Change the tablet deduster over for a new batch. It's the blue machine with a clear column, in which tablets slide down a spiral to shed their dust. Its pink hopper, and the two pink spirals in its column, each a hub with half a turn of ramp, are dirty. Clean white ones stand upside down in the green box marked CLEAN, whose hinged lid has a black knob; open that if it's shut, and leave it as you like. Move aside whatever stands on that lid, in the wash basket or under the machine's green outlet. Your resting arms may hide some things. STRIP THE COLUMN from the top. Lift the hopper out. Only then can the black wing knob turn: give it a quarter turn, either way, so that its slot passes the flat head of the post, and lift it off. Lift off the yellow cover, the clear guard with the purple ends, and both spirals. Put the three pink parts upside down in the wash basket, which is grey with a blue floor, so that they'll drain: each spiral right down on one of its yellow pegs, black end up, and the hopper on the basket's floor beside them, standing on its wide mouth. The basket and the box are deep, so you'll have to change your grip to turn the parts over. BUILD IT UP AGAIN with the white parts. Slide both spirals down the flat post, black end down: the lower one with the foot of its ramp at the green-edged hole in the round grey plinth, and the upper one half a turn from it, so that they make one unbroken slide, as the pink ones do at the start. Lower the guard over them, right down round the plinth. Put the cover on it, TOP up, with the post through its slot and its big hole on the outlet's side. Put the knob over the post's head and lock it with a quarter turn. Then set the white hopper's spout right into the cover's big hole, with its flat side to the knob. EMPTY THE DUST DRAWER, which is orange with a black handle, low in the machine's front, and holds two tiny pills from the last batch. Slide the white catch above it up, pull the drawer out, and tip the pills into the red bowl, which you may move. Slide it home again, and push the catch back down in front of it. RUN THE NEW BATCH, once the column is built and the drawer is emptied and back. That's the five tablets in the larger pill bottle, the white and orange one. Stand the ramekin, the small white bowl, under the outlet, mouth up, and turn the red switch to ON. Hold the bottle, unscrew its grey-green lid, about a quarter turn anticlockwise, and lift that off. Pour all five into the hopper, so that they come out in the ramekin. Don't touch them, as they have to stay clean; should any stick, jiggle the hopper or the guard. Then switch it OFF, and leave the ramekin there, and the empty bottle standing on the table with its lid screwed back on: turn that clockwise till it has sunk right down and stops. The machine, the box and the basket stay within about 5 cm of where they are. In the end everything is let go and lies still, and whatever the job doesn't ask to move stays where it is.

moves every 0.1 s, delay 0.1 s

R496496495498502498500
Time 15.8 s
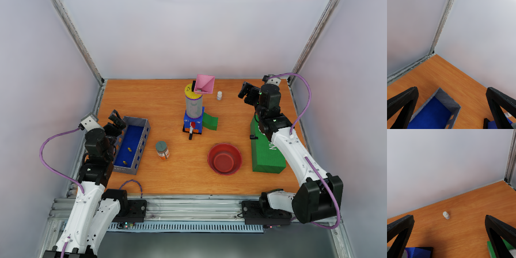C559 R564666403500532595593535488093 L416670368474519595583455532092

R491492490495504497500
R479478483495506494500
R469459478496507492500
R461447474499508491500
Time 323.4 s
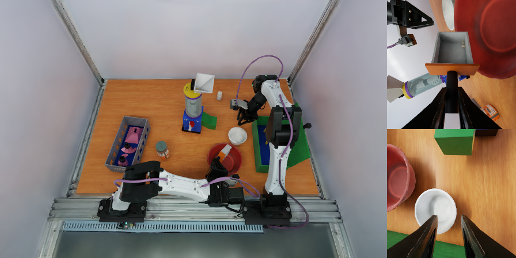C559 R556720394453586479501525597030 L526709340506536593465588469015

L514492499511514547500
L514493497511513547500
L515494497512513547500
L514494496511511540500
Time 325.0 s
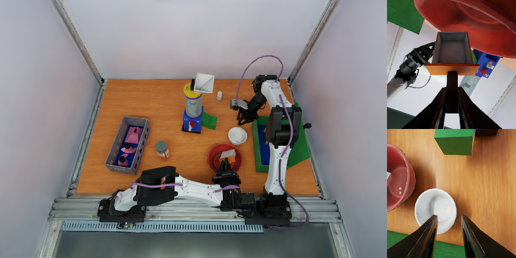C559 R556720394453586479501525597030 L536709339506523597409542495015

hold
hold
hold
L496499501497497490500
L493498501495495480500
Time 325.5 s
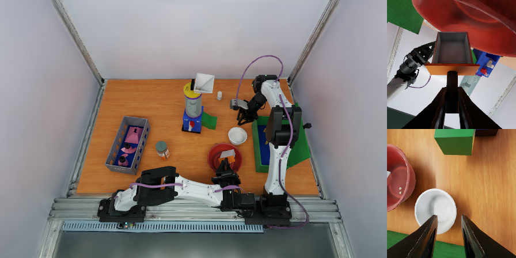C559 R556720394453586479501525597030 L535709339505523597409541495015

L486497502492491467500
L480496503490488456500
L474496503488486450500
L472498502486485447500
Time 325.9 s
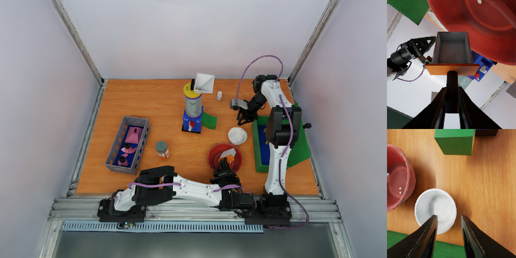C559 R556720394453586479501525597030 L533708338505524597423563488015

L474501502485483445500
L475505501485482445500
L477508500485481446500
L478510498485481446500
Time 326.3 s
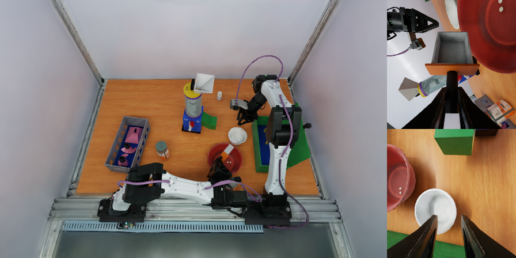C559 R556720394453586479501525597030 L527705338505530595463589474015

L471506497485480446500
L464501498484480446500
L455497500484479446500
L450495503483478445500
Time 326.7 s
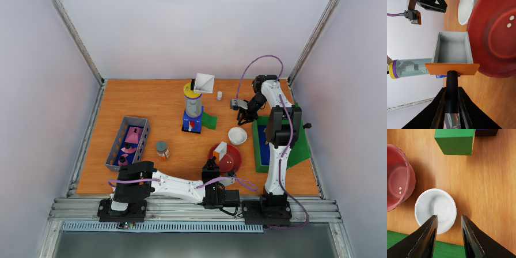C559 R556720394453586479501525597030 L520706338506536593504593464015

L453503507484478444500
L458512510484478444500
L468525513485479444500
L476533516485480443500
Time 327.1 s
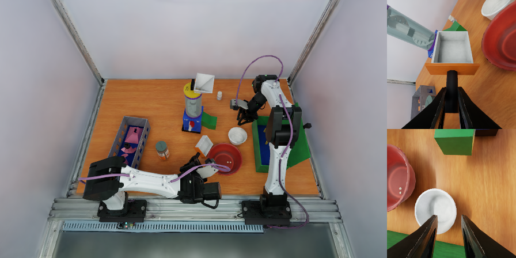C559 R556720394453586479501525597030 L502703340507543590558572461015

L485541519486481443500
L492544521487482443500
L501546522489485447500
L506546521491487451500
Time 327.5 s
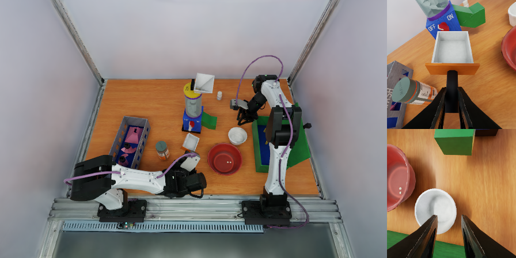C559 R556720394453586479501525597030 L491715347508548588589537472015

L511544519493492461500
L512544517494495471500
L513532519496499480500
L514521522497501485500
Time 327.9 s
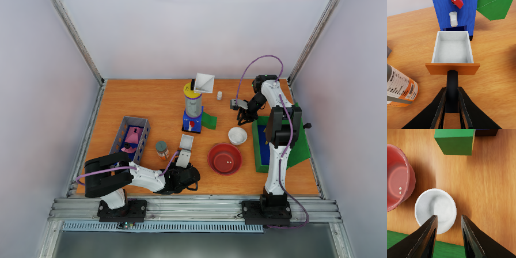C559 R556720394453586479501525597030 L489729353510549586598511482015

L513511525498502489500
L511506526498503492500
L511504517498504494500
L514501510498505494500
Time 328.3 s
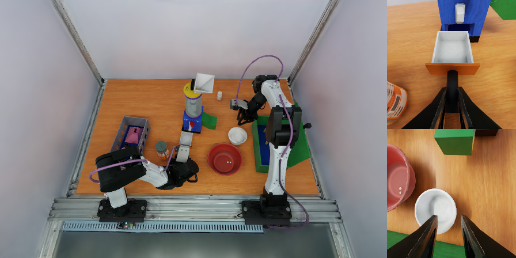C559 R556720394453586479501525597030 L489733360509550586599506486015

L515500503499505494500
L514500501498505494500
L512501500498504494500
L512501500498504494500
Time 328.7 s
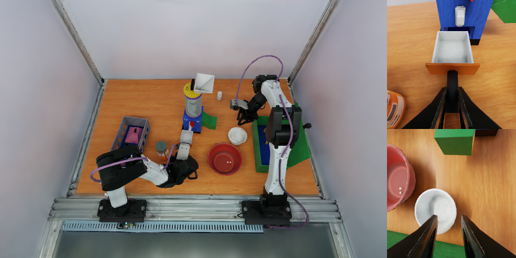C559 R556720394453586479501525597030 L490733362511550586599504485015

L510501501499504495500
L507501501499502496500
L504500501
hold
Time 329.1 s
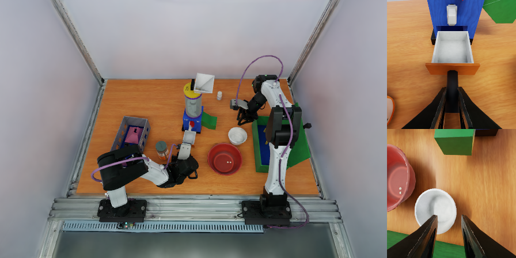C559 R556720394453586479501525597030 L493733362516550585598500482015

hold
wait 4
L499500504500501501500
L499501508499503501500
L497501512498503501500
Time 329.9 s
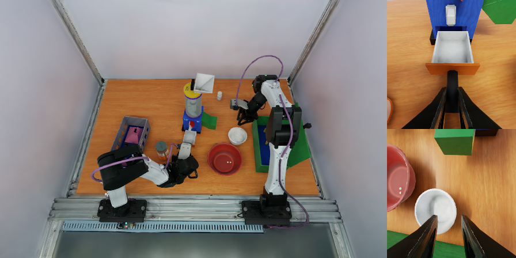C559 R556720394453586479501525597030 L493733362516551585598499482015

L497501513498504501500
L500501508499504501500
L503500503500504501500
L504500499500504501500
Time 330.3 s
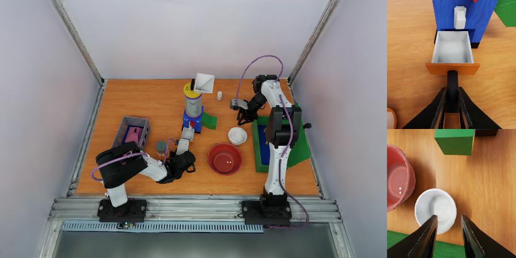C559 R556720394453586479501525597030 L491734366516552584598499482015

L505500498500504501500
L505500498500504500500
L504500498500503500500
L504500499
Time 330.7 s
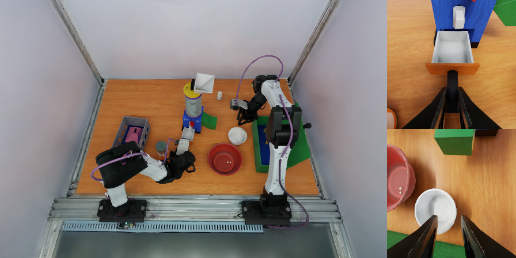C559 R556720394453586479501525597030 L491734366516552584598500482015

L503500499
L503499499
L502499499
L502499499
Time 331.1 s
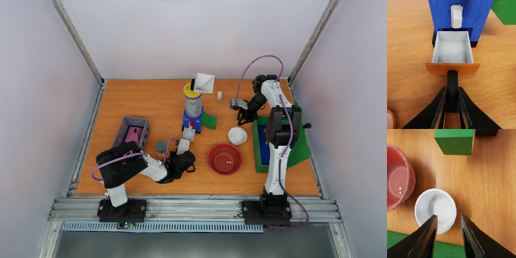C559 R556720394453586479501525597030 L492734366517552583598500480015

hold
L496502499
L495503499
L495503499
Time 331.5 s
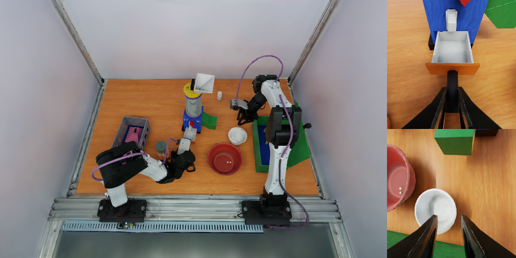C559 R556720394453586479501525597030 L493733366520552583598498478015

L495503500
L495503500
L495503500
L495503499
L496502499
L496502499
L497501500
L498501500
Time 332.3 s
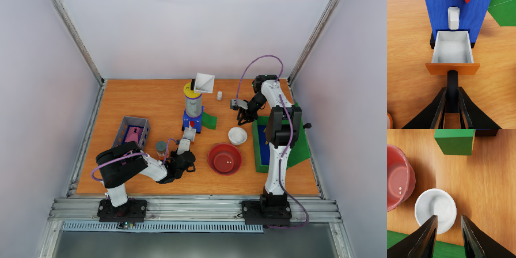C559 R556720394453586479501525597030 L492734366518552583598499479015

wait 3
L500501503499502500500
L501501505498504500500
L502501504498504500500
L503500503499504500500
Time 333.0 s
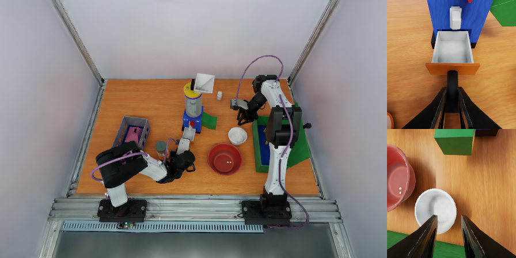C559 R556720394453586479501525597030 L492734367518553583598499479015

L502499502500503500500
L502499502500503500500
L502499502
L503499502
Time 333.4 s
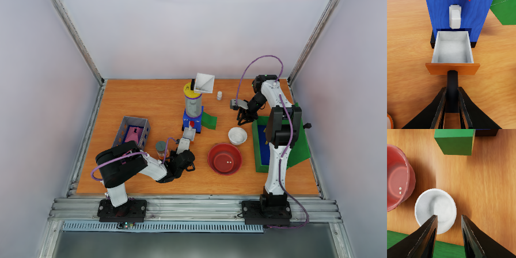C559 R556720394453586479501525597030 L492734367518553583598500478015

L503499502
L503499502
L503500501
L502500500
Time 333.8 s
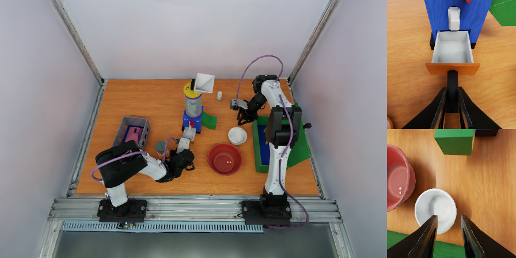C559 R556720394453586479501525597030 L492734368520553583597500477015

L502501498
L502501498
L502501498
L502501498
L501501498
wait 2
L502501506
L504501512
L506501518500499501500
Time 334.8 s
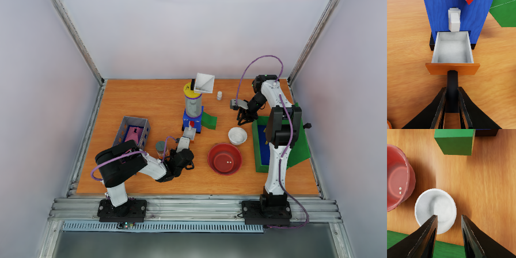C559 R556720394453586479501525597030 L492734368520553583597499477015

L507500522500498501500
L507499524
L507499523500498501500
L508499523
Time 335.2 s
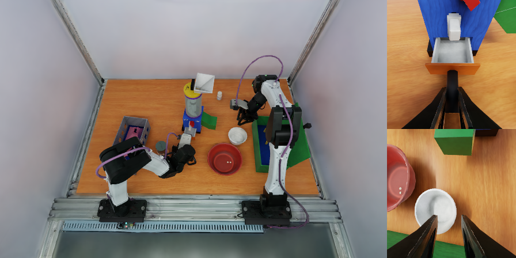C559 R556720394453586479501525597030 L494734374519553583598499478015

L508499524500498502500
L508498524
L508498524500498501500
L506498517
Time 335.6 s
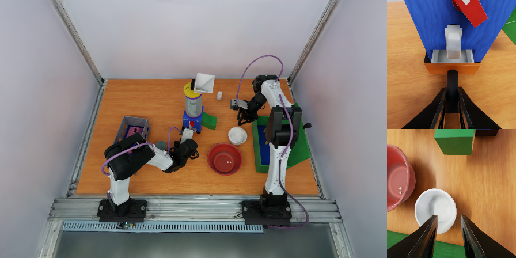C559 R556720394453586479501525597030 L495734380517553583598500481015

L505498511
L503498506
L503498505
L503498505
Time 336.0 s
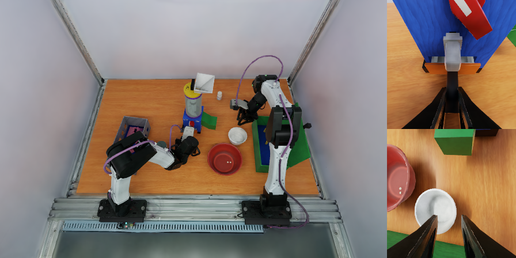C559 R556720394453586479501525597030 L496735382516553583598500482015

L503498505
L503498504
L502498502
L502498501
